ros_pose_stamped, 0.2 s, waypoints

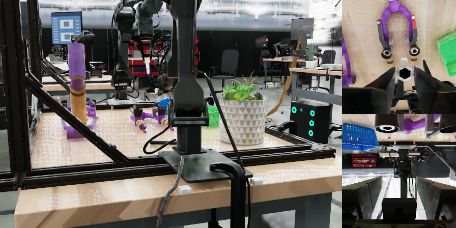R 58 22 136, -7 95 -32, -100 -7 1, 49. L 38 94 241, -1 -20 -98, 99 -15 2, 20. Camera -283 -1223 269, 30 94 -17, 95 -30 0
right_pose: {position: {x: 0.0580, y: 0.0221, z: 0.1357}, orientation: {x: -0.591, y: 0.557, z: 0.428, w: 0.395}}
right_gripper: {position: 0.0490}
left_pose: {position: {x: 0.0381, y: 0.0945, z: 0.2407}, orientation: {x: 0.755, y: 0.648, z: -0.070, w: 0.074}}
left_gripper: {position: 0.0197}

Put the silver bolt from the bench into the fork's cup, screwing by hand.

right_pose: {position: {x: 0.0805, y: -0.0731, z: 0.0517}, orientation: {x: -0.637, y: 0.596, z: 0.356, w: 0.335}}
right_gripper: {position: 0.0492}
left_pose: {position: {x: 0.0390, y: 0.0937, z: 0.2410}, orientation: {x: 0.757, y: 0.645, z: -0.072, w: 0.070}}
left_gripper: {position: 0.0000}
